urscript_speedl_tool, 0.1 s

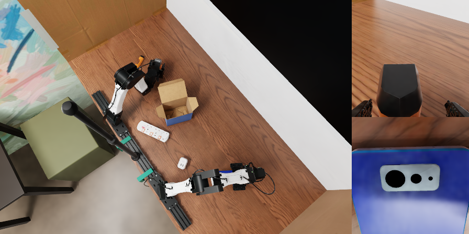R 358 1328 62, 1 100 1, 5 1 -100, 94. L -88 1287 780, 31 23 92, 95 -1 -32, 49. Camera 1349, 1 95 31, 100 -1 0

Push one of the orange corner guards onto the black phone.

speedl(in_tool([0.002, 0.006, -0.003, 0.00, 0.00, 0.00]), a=5) # right
rq_move(0) # right
speedl(in_tool([0.003, -0.001, -0.003, 0.01, -0.03, 0.00]), a=5) # left
rq_move(124) # left
